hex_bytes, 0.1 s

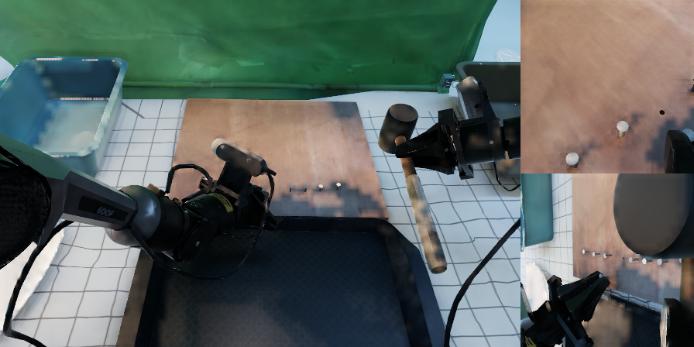R 246 407 418, -79 55 29, 57 82 0, 19. L 13 488 396, 46 55 70, 83 2 -56, 6. Camera 531, 2 74 67, 100 -3 0

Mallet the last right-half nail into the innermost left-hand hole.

800800800800800800FFF800800800800800800FE1
